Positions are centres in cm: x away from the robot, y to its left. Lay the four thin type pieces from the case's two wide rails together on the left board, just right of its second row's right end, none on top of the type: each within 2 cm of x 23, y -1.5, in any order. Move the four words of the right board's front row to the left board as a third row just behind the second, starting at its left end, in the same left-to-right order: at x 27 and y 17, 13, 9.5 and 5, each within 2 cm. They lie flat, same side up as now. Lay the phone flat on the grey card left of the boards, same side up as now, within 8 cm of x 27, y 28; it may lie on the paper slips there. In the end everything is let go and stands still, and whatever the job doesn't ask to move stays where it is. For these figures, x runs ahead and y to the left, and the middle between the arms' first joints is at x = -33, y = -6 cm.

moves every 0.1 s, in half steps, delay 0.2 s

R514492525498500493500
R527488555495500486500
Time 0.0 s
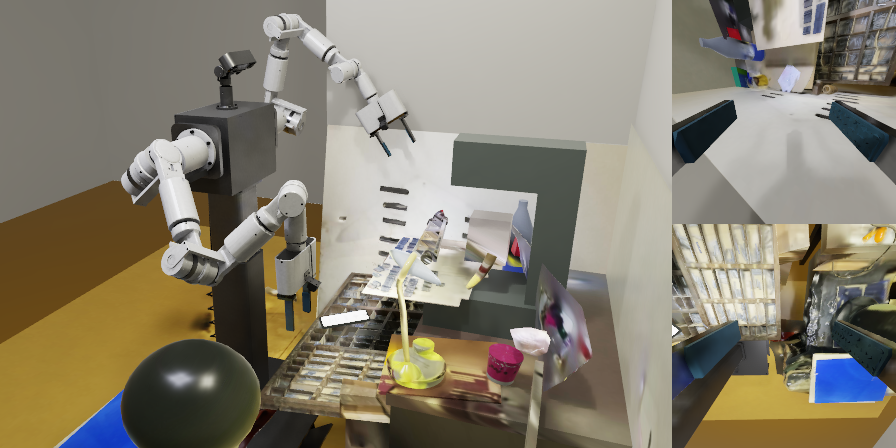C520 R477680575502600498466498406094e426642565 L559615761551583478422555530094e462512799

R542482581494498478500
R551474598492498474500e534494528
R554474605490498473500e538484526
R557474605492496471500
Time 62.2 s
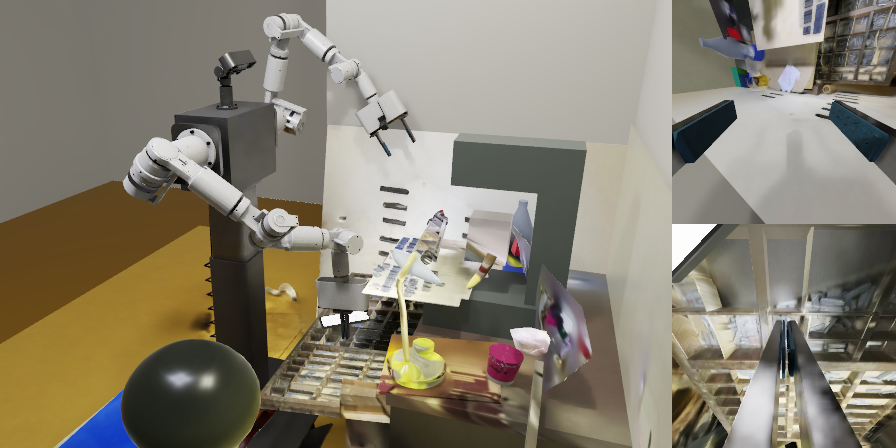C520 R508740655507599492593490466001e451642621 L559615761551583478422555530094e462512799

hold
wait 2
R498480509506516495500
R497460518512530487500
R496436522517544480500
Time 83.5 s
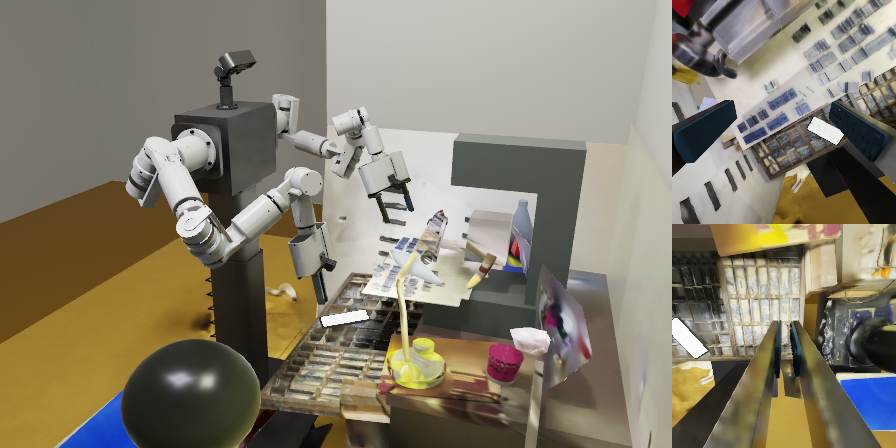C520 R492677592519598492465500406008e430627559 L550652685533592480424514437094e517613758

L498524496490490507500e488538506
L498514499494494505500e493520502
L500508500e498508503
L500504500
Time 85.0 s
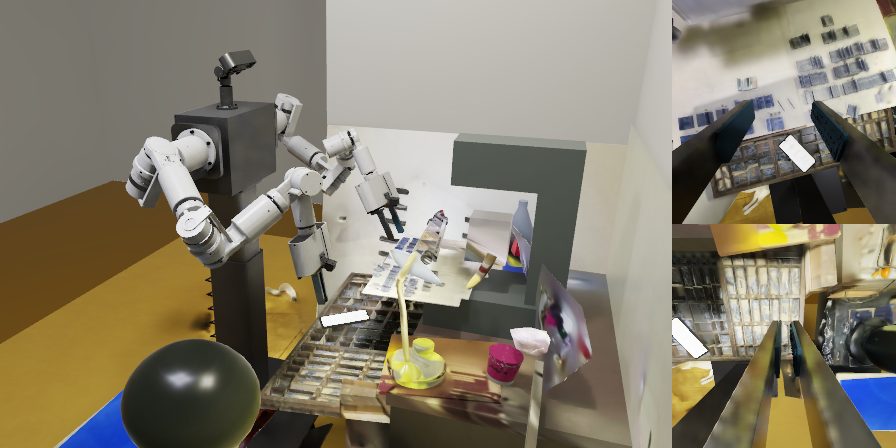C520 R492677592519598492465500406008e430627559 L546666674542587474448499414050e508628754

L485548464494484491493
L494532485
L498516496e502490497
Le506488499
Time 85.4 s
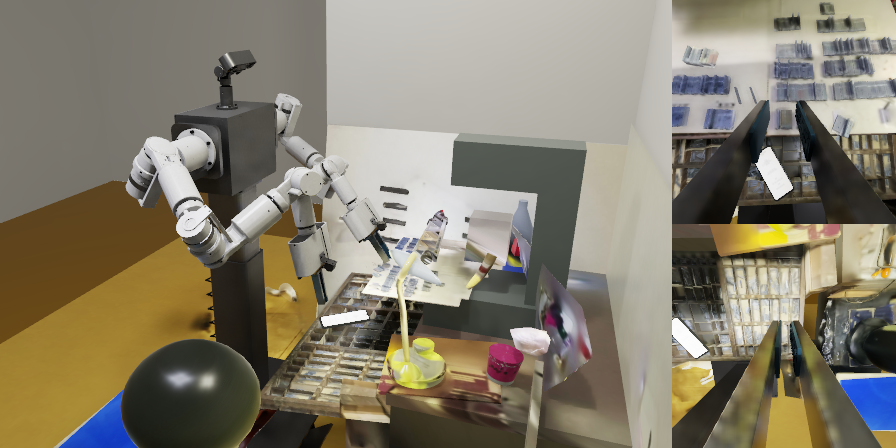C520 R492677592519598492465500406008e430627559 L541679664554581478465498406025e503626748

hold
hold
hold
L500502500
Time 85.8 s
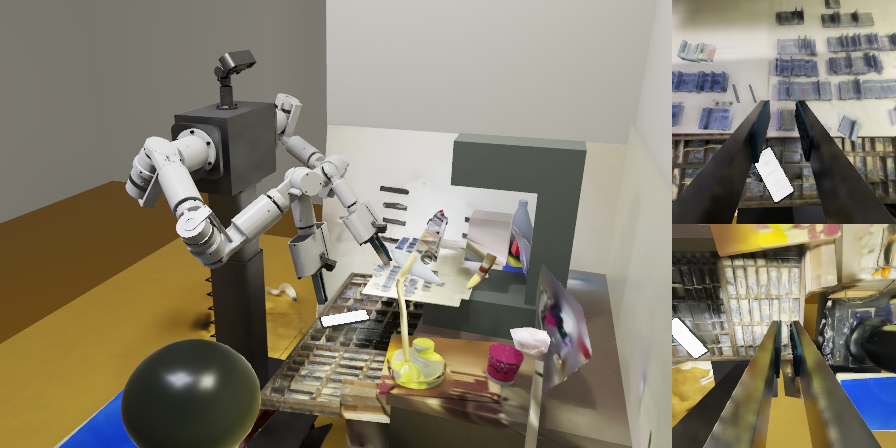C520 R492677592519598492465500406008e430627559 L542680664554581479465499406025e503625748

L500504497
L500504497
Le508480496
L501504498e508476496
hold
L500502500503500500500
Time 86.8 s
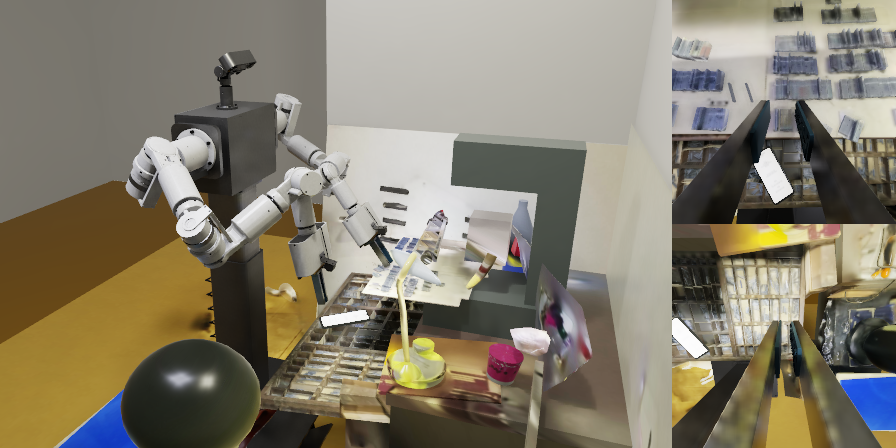C520 R492677592519598492465500406008e430627559 L541682664554582480465500406025e504622747

L500502500
L500504500
hold
L500502500e506484499
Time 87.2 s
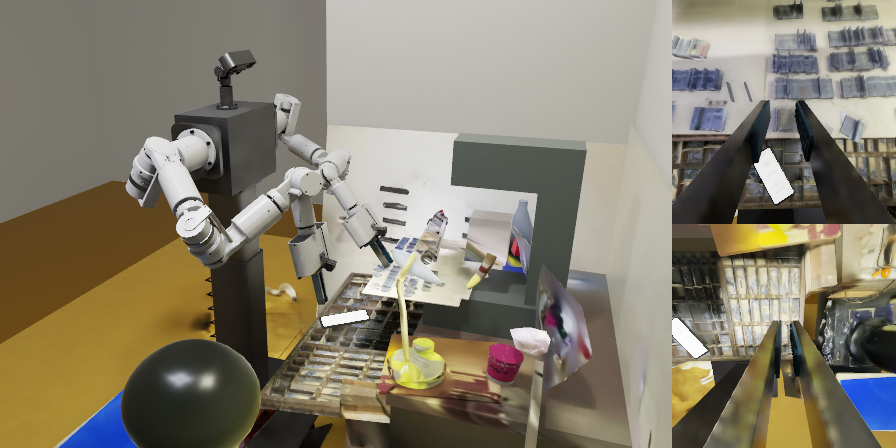C520 R492677592519598492465500406008e430627559 L542682664554581480465500406025e505620747

L500504500e508482499
hold
L500504500
L500504500
L500504500
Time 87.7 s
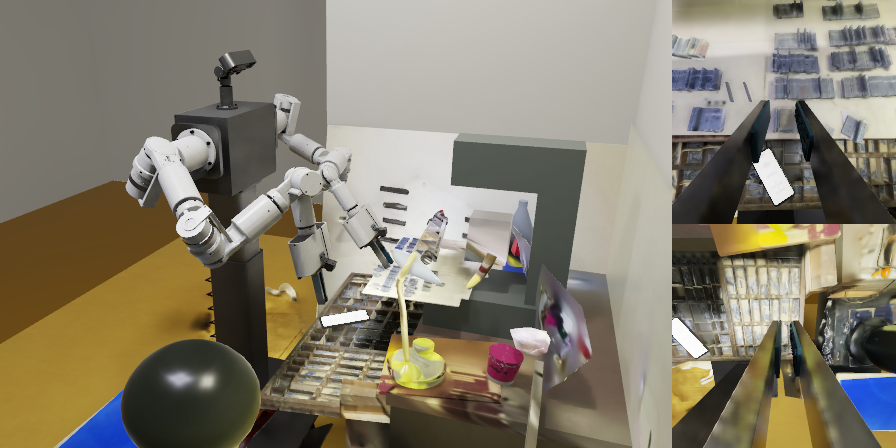C520 R492677592519598492465500406008e430627559 L542683664554581480465500406025e506618747

L500504500
L500504500e506482499
L500504500e508480499
L500500500
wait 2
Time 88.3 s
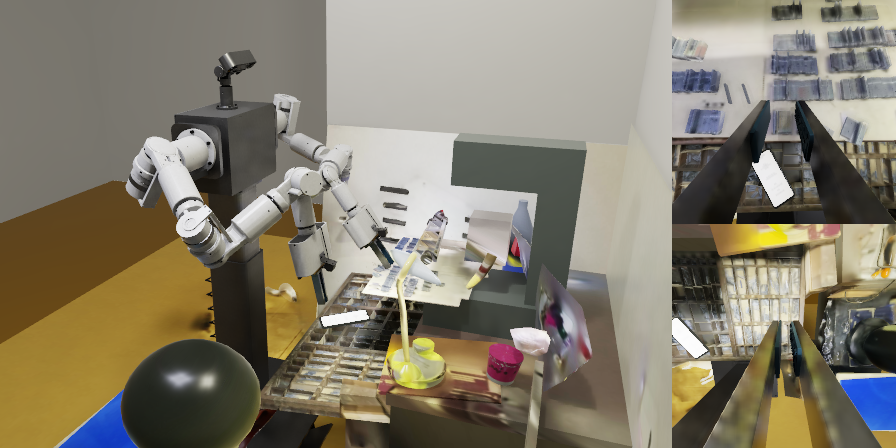C520 R492677592519598492465500406008e430627559 L542683663555581479465500406025e507616747

hold
hold
hold
hold
hold
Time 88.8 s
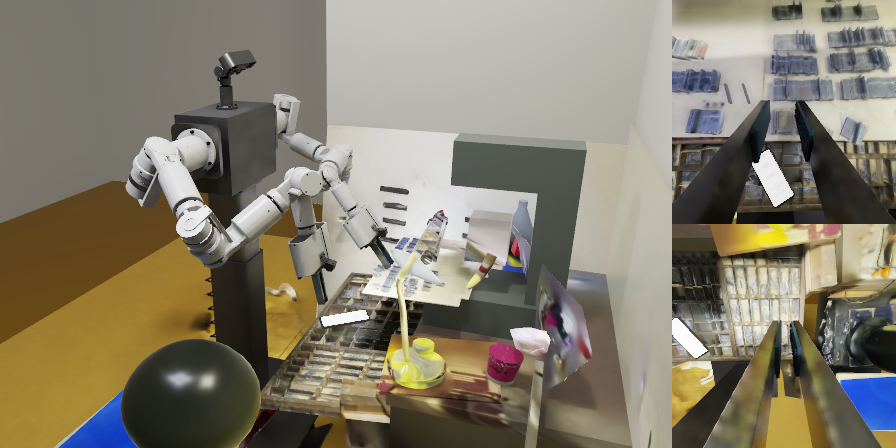C520 R492677592519598492465500406008e430627559 L542683663555581479465500406024e507616747

L500500500500500500475
L500500500500500500475
L501500498500500500483
L501500498500500500483
L500500500500500500483
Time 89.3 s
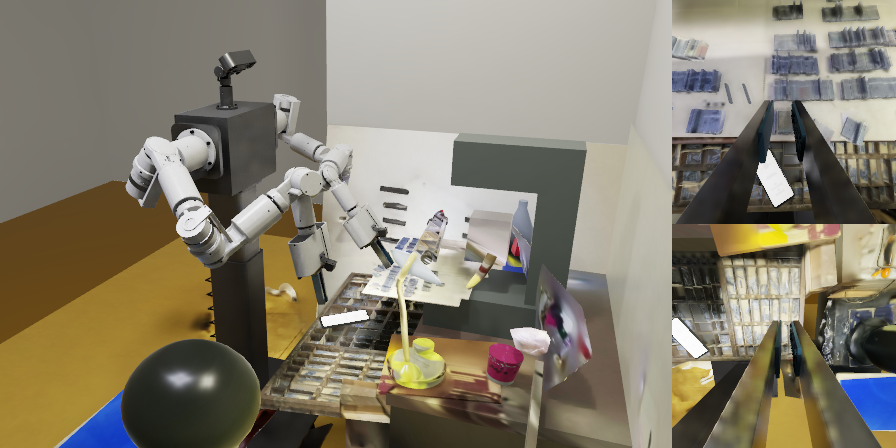C520 R492677592519598492465500406008e430627559 L542683663555581480465500406017e507615747

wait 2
L500486500
L500472500
L499474502
L500474500
L500484500
L502496501e504488501
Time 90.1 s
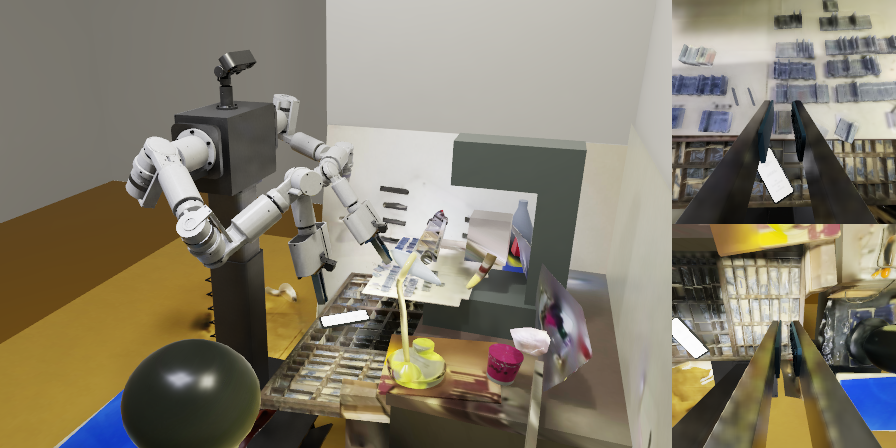C520 R492677592519598492465500406008e430627559 L542679664555581480466500406017e508614747

hold
hold
hold
hold
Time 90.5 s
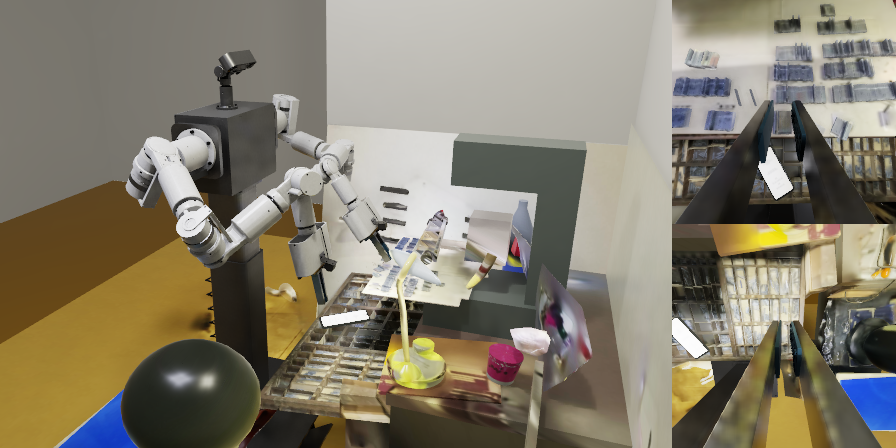C520 R492677592519598492465500406008e430627559 L541678664554582480465500406017e508612747

L517498520500492500490
L533498542500484500490
L553498569500476500490
L566496589500468500490
L571498595500466500490
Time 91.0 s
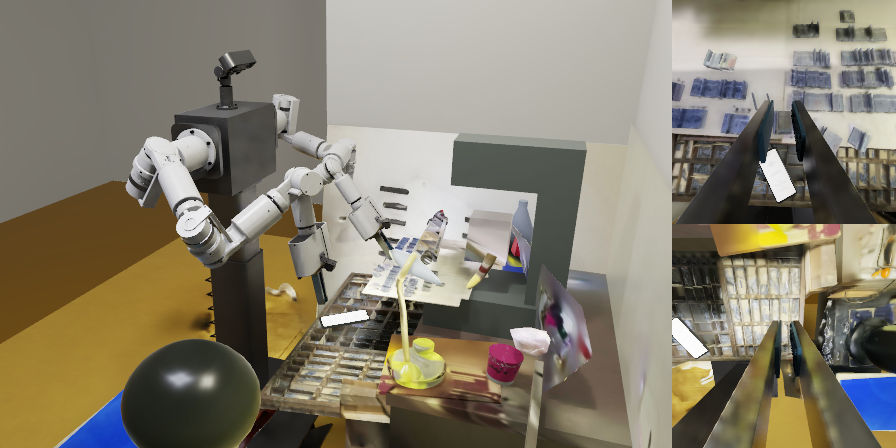C520 R492677592519598492465500406008e430627559 L547678670556582484473500404017e511612750

L571498593500466500490
L571496593500466500490
L569496594500466500490
L569500594500466500490
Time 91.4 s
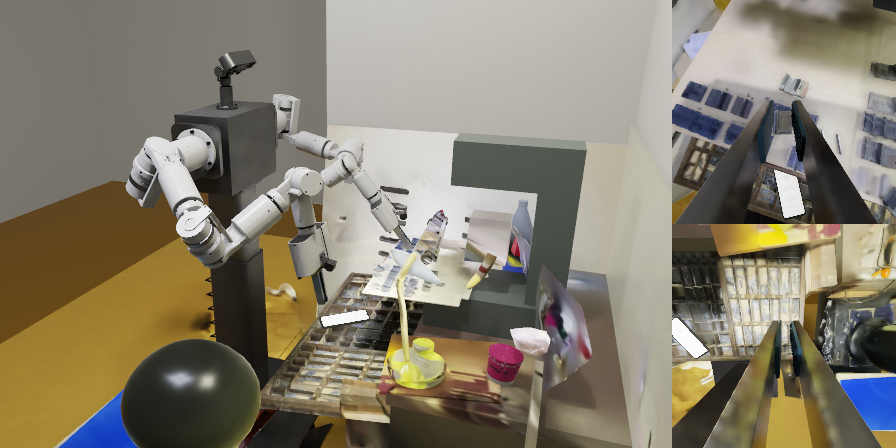C520 R492677592519598492465500406008e430627559 L561677690558582499498500400017e517612758

L569502591500468500490
L557520565500480500490
L543538539500490500490
L524528521
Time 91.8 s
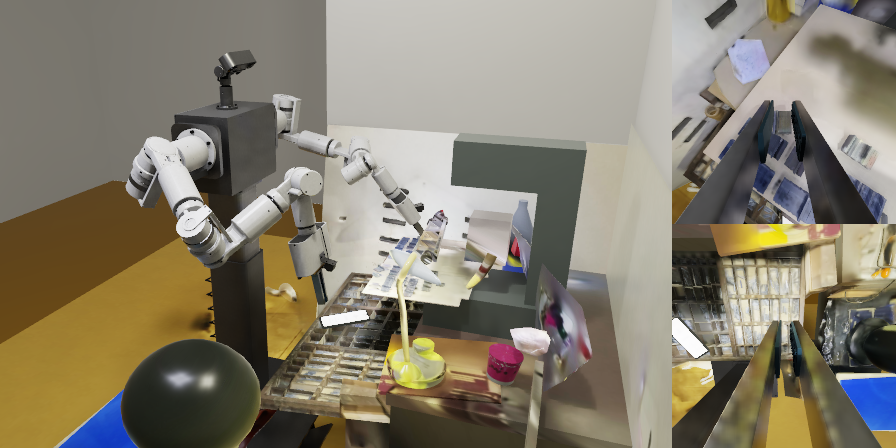C520 R492677592519598492465500406008e430627559 L577677709557581512522499402017e522613765

L512520511
L505510504
hold
hold
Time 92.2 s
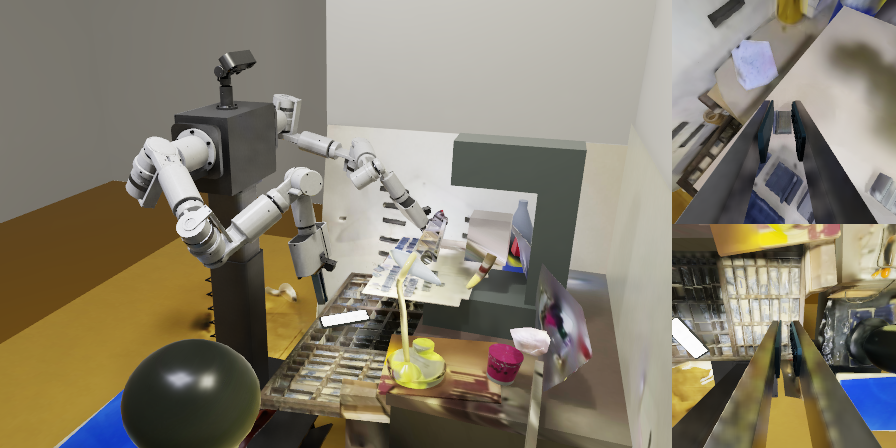C520 R492677592519598492465500406008e430627559 L582682713556581514526499403017e523615768

hold
L500500500500500500517
L500500500498500499517
L500500500500500500511
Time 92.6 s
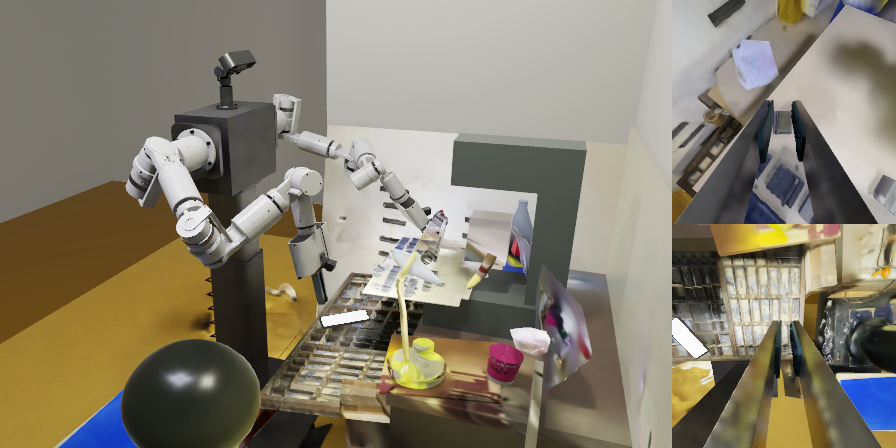C520 R492677592519598492465500406008e430627559 L582682713556581514526499403019e523615768

L502500501
hold
hold
L489476494500502500500
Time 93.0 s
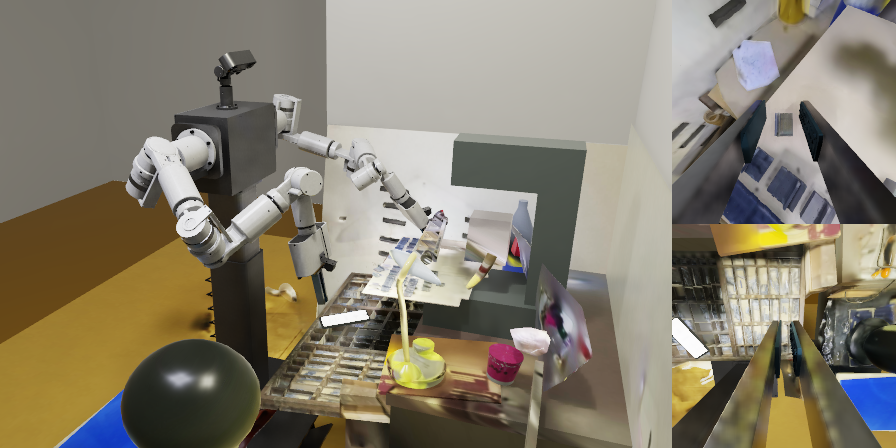C520 R492677592519598492465500406008e430627559 L582682714556581514526499403033e523615768

L480450490500504500500
L458462456498520499500
L436482425498534499500
L431494416500544500500
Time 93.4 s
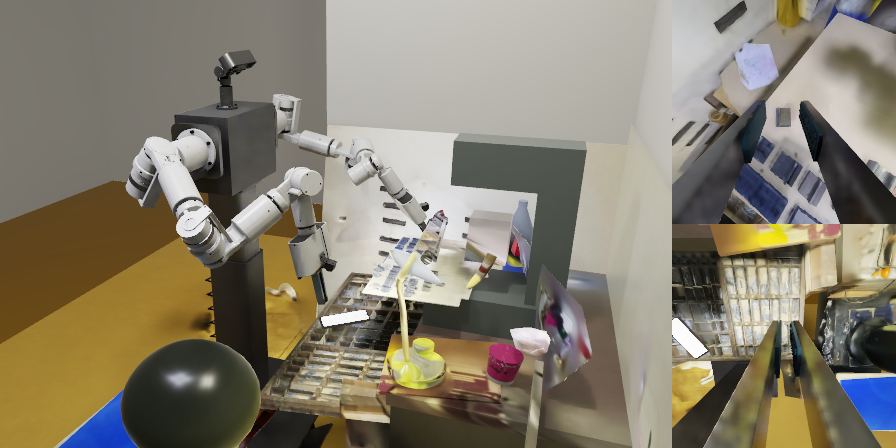C520 R492677592519598492465500406008e430627559 L579677711557581512522499402033e523613768

L430500413501550498500
L430500413500552500500
L430500413500554500500
L432500414500552500500
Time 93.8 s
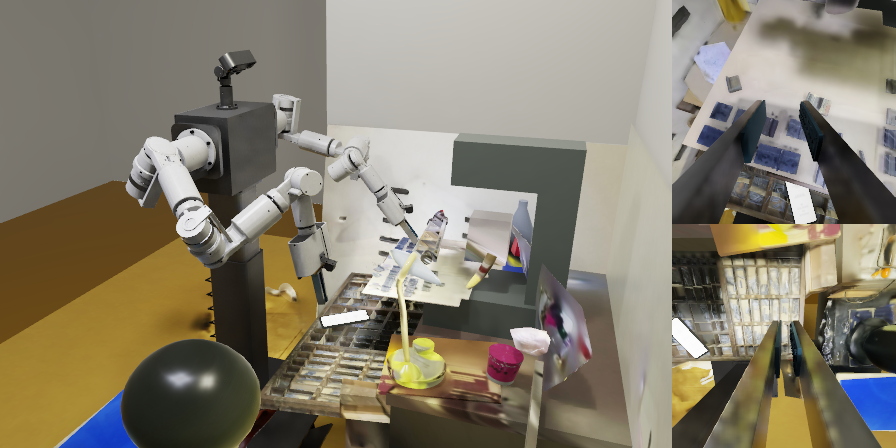C520 R492677592519598492465500406008e430627559 L563675693558581492487499401033e523612767

L430500413500550500500
L429500412500548500500
L429502415500548500500
L439510425500540500500e486512479
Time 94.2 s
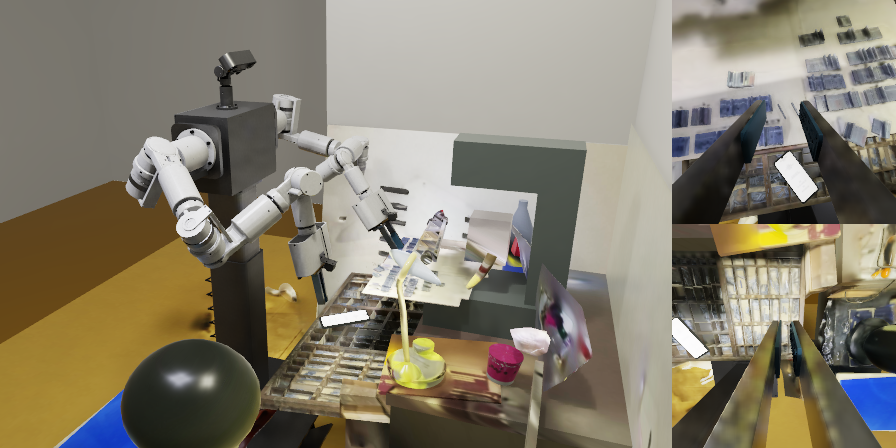C520 R492677592519598492465500406008e430627559 L548675673550581469449499414033e521612764

L449520435499532502500
L470526460499516502500
L492528484
L498516493
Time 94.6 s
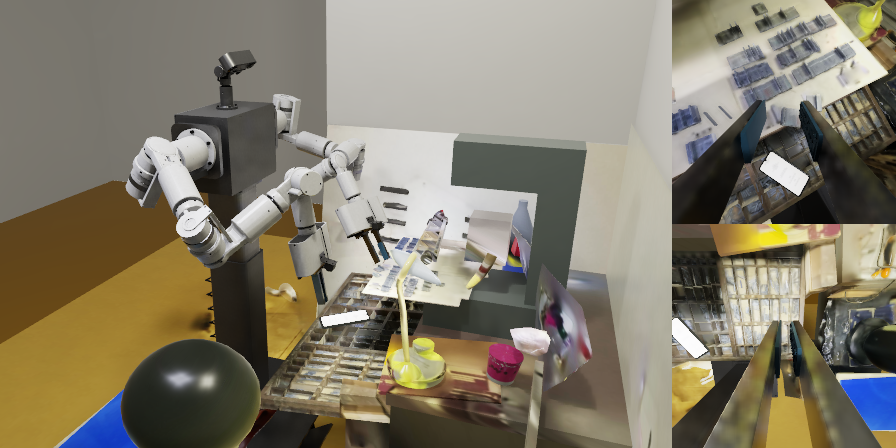C520 R492677592519598492465500406008e430627559 L535677658540581456427499432033e518614760

L498504499
hold
hold
L500502500
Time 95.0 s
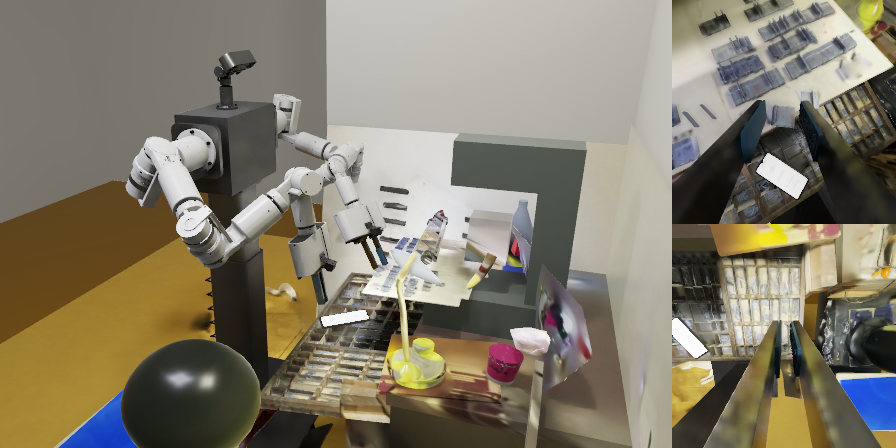C520 R492677592519598492465500406008e430627559 L534681657539581456427499432033e517615759

L500504500
hold
L501504498
L501504498501502498500
hold
L500504500
L500506500
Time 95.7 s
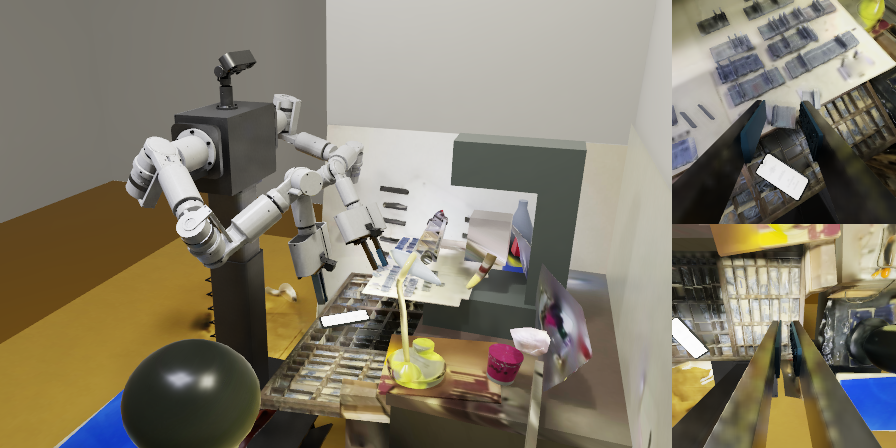C520 R492677592519598492465500406008e430627559 L535681657540581456427499432033e517616758

Le504490501
L502502501e504488501
L500502500
L500504500
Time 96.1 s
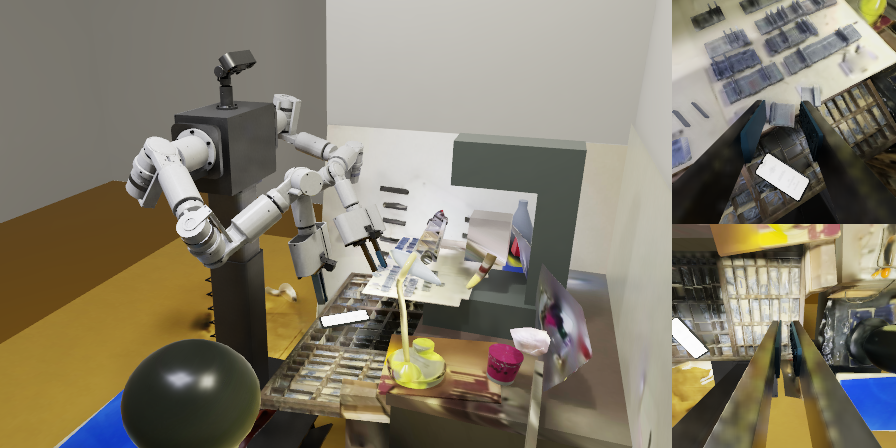C520 R492677592519598492465500406008e430627559 L534683656539581456426499433033e517616758

L500500500
L500500500
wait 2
L500500500500500500467
L500500500500500500467
L500500500500500500476
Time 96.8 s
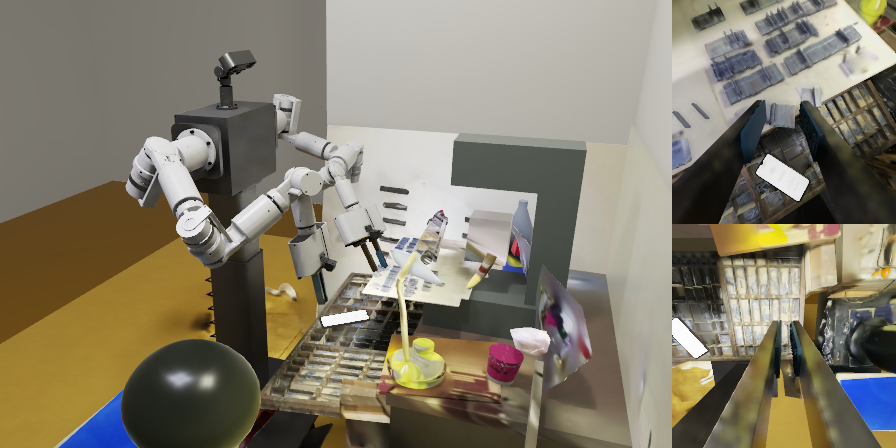C520 R492677592519598492465500406008e430627559 L534683656540581456426500433029e517615758

L500500500500500500476
L500500500500500500476
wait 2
L500486500
L500472500
L502470501
L500474500
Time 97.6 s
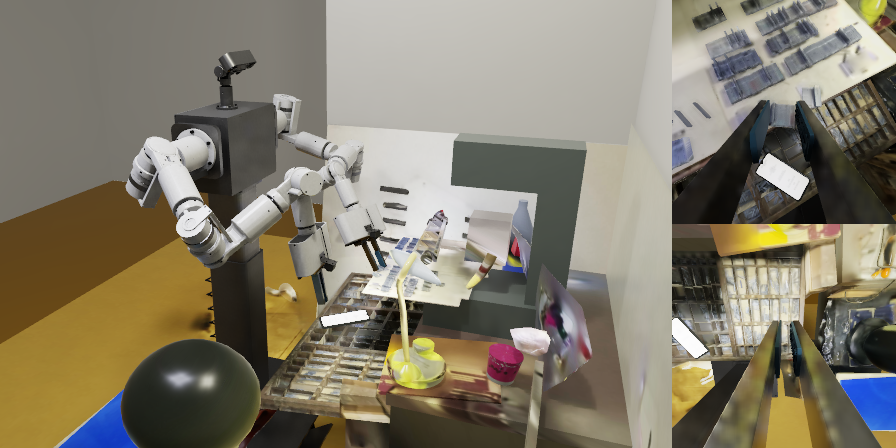C520 R492677592519598492465500406008e430627559 L534682657539581456426499432025e517614758

L500486500
hold
hold
hold
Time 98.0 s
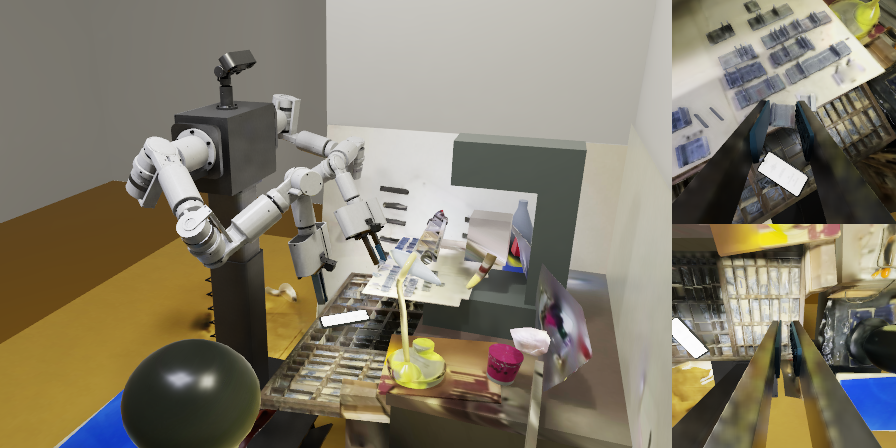C520 R492677592519598492465500406008e430627559 L534677657539581457427499432025e518612758

L520500520500488500490
L537498540500476500490
L557498565500462500490
L571498583500452500490
L574498588500450500490
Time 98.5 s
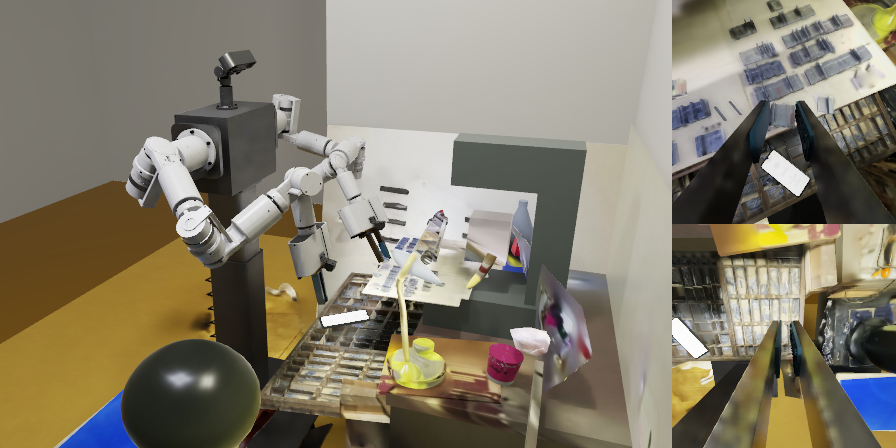C520 R492677592519598492465500406008e430627559 L540677663545581462436499423025e519612760

L574496588500450500490
L576496589500448500490
L576496589500448500490
L574500588500452500490
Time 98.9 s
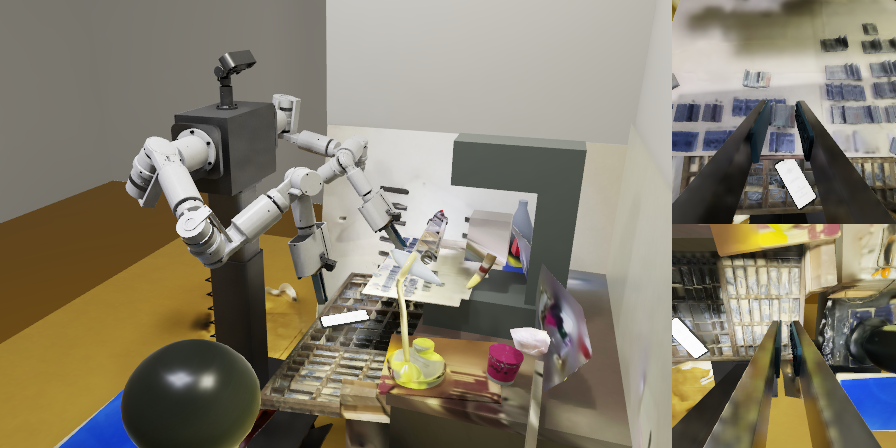C520 R492677592519598492465500406008e430627559 L556676682556581481470499405025e521612763

L574504585500452500490
L559520561502468501490
L540536537502486501490
L526528519
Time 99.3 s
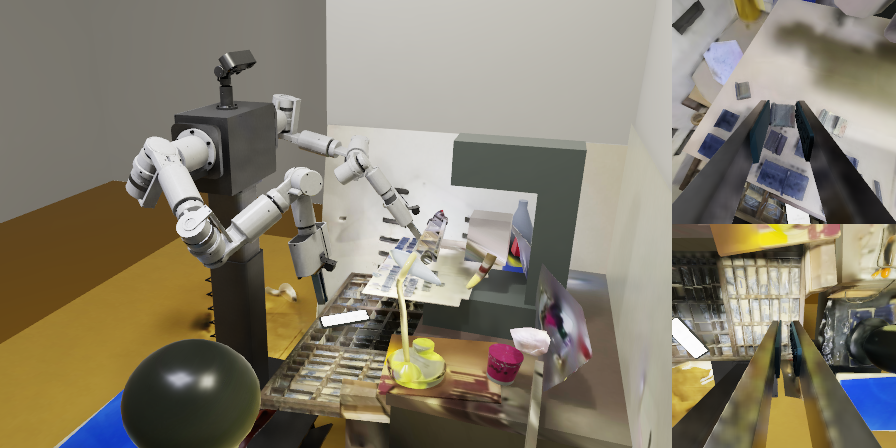C520 R492677592519598492465500406008e430627559 L573677700559581503506499400025e522612765

L510520507
L505510504
hold
hold
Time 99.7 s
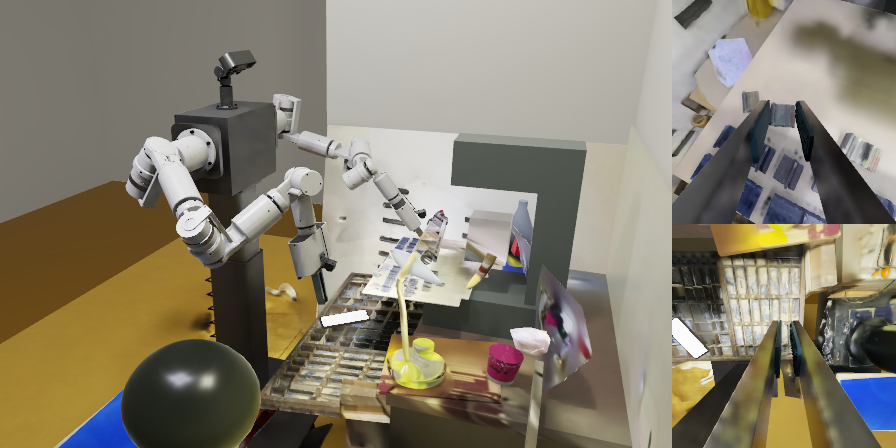C520 R492677592519598492465500406008e430627559 L577682704558581505510499401025e522614766

hold
L500500500500500500514
L500500500500500500507
hold
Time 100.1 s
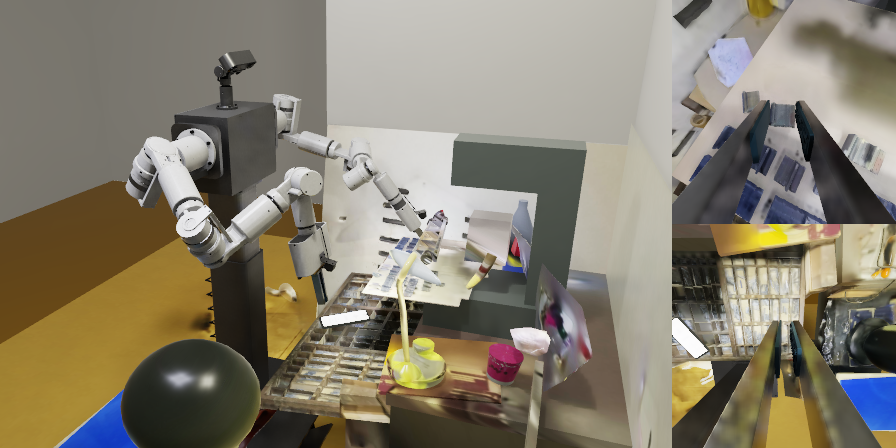C520 R492677592519598492465500406008e430627559 L577682704558581505510499401026e522614766

hold
hold
hold
hold
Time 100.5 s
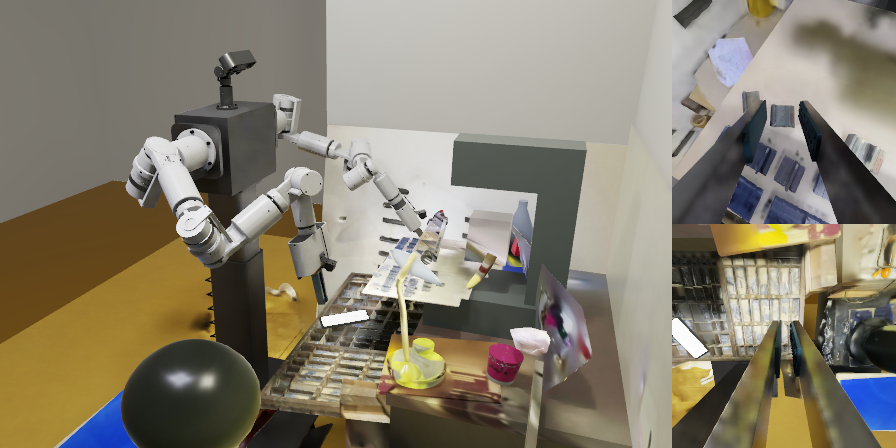C520 R492677592519598492465500406008e430627559 L577682704558581505510499401032e522614766

L491476496500502500500
L482452491
L458464459500518500500
L438480426498536499500
L432490414498540499500
L432500414500540500500
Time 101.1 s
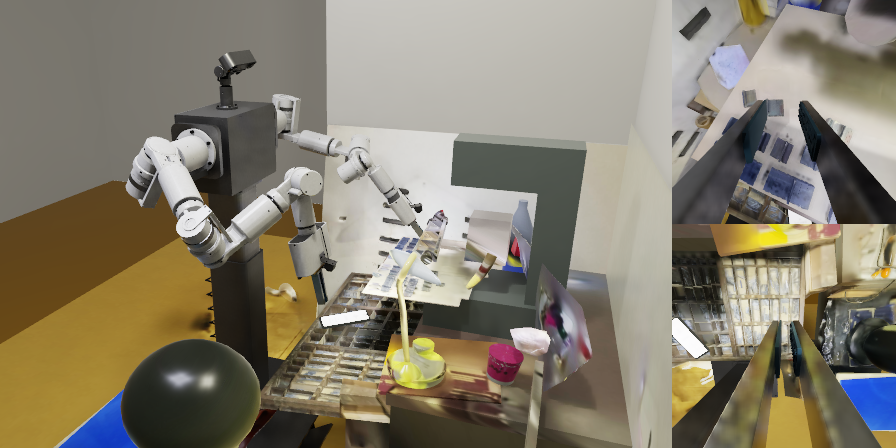C520 R492677592519598492465500406008e430627559 L571675698559581500501500400032e522611765

L432502414500540500500
L433500413500538500500
L431500411500538500500
L430500413498540499500
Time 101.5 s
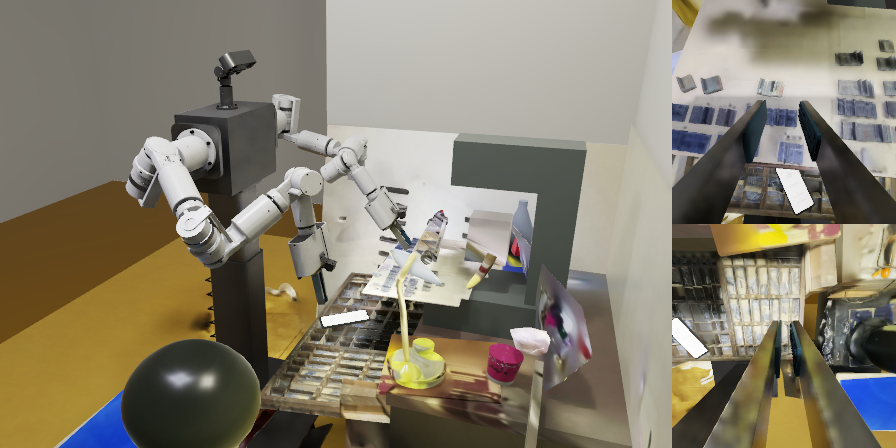C520 R492677592519598492465500406008e430627559 L556675679556581482470499405032e520611761

L429500415498540499500
L430500413500540500500
L442510424499532502500
L452520437499526502500
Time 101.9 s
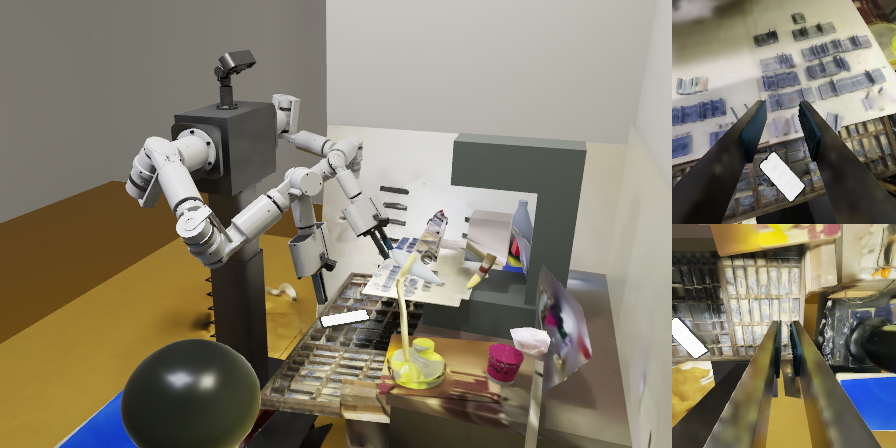C520 R492677592519598492465500406008e430627559 L540675660548581465442499419032e515611755

L470526463500514500500
L489528484
L498516493
hold
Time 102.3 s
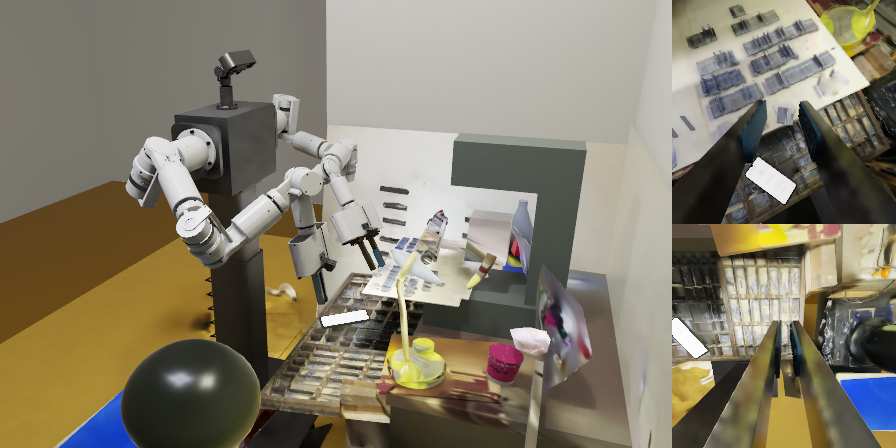C520 R492677592519598492465500406008e430627559 L532679649542580458430499429032e511612750

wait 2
L500502500
L498504499502504501500
hold
L500502500500502500500
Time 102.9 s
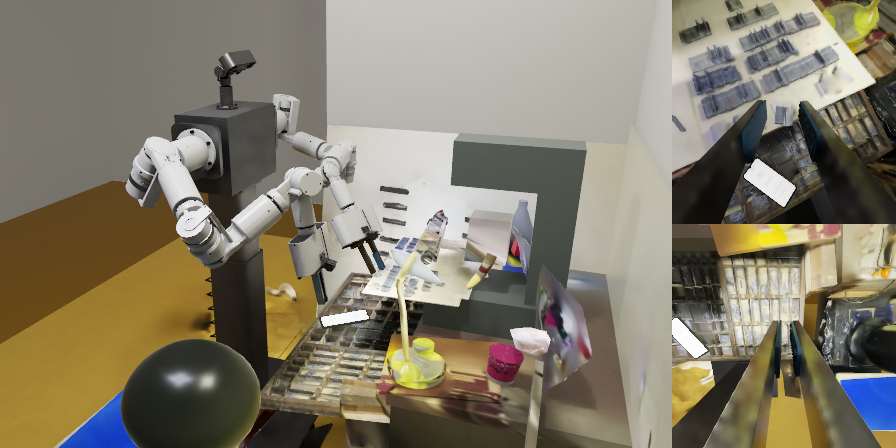C520 R492677592519598492465500406008e430627559 L532681648541581458429499429032e510613749

L500504500500504500500
hold
L500504500
L500506500500504500500e504488501
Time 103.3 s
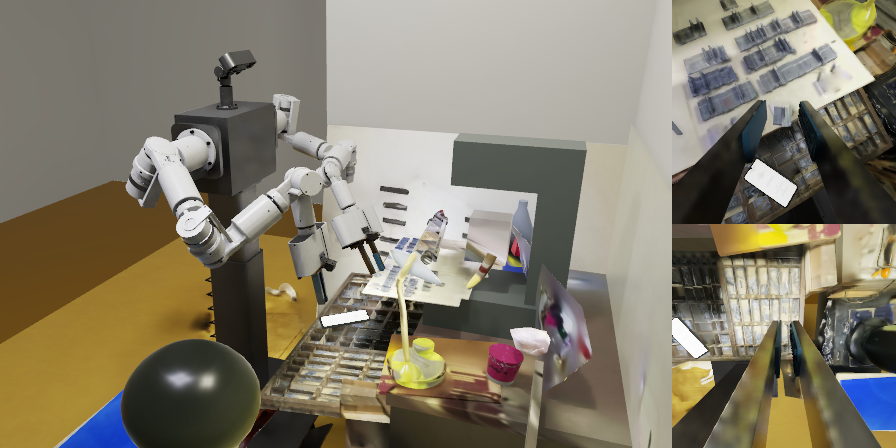C520 R492677592519598492465500406008e430627559 L532681648540581457428499431032e510613749

Le504486501
L502502501
L501504498
L500504500
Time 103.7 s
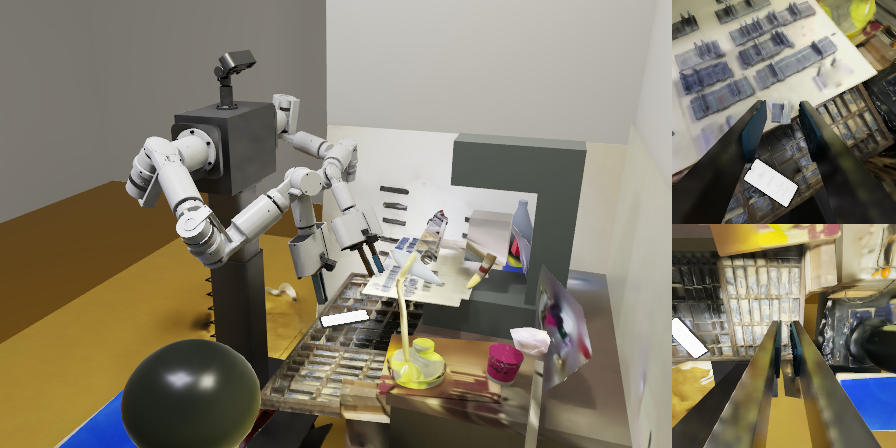C520 R492677592519598492465500406008e430627559 L531683648539581456427499432031e511612750

L500504500
hold
L500504500
hold
L500504500
Le501490498
L499504502e501488498
L500500500
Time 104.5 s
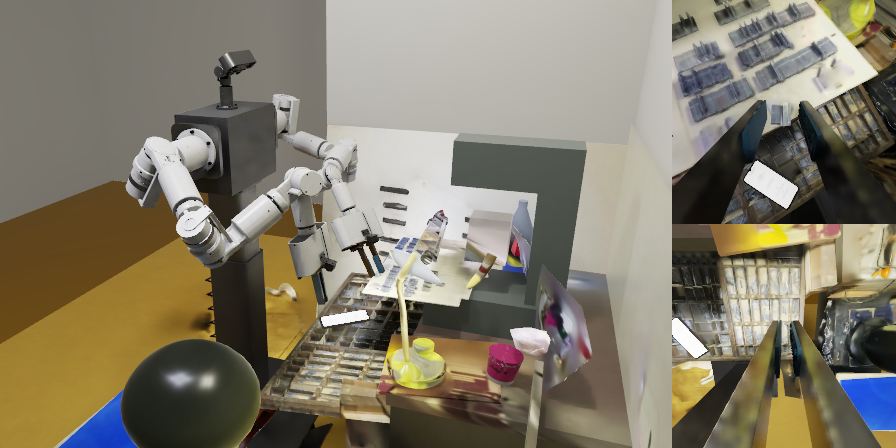C520 R492677592519598492465500406008e430627559 L532683647539581456426499432031e511612750

L500500500
hold
hold
L500502500500500500468
